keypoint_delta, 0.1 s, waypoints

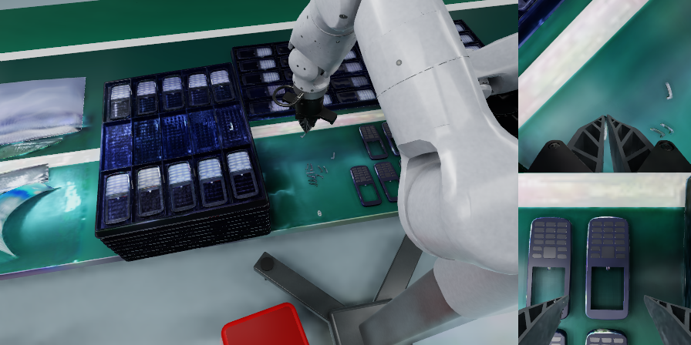R 388 704 594, -4 97 25, 99 0 17, 65. L 118 696 596, 3 100 4, 82 0 -57, 3. Camera 762, -1 83 56, 100 1 0

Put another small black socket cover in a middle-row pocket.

R500500500496499499505499501 L455445482497499518502499508
